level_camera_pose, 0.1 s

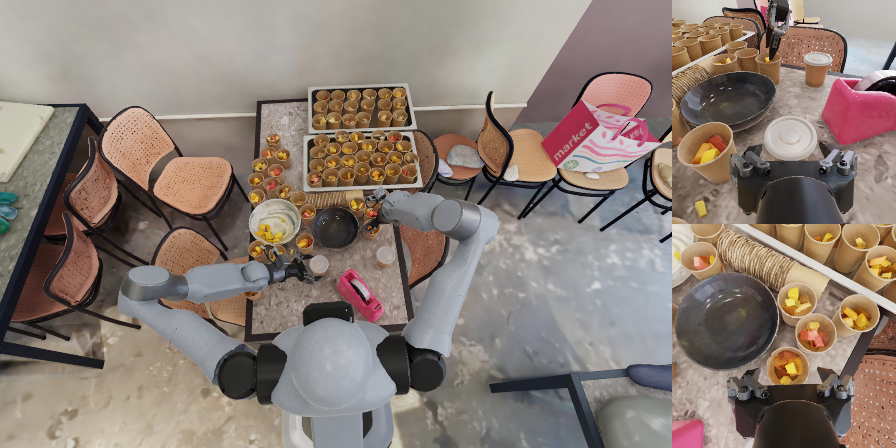R 139 1265 660, -18 95 25, 81 0 59, 89. L -78 1306 498, 70 62 35, 44 -1 -90, 89. Camera 1356, -1 88 47, 100 1 0
R535816415482595525581500559089 L481826375570562535544499410089

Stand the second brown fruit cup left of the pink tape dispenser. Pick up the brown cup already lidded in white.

R535818415482595525581500559089 L481827375571562535544500410090
